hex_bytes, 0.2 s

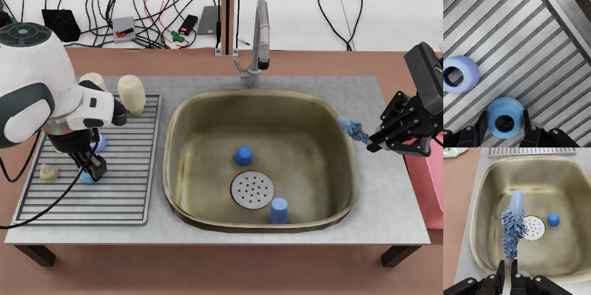R 281 556 386, -57 82 0, 1 0 100, 12. L -285 677 402, -3 100 -2, 76 1 -65, 47. Camera 873, 0 83 56, 100 0 0

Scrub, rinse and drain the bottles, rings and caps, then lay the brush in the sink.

800800800800800800FFF7FA803802800800800E95
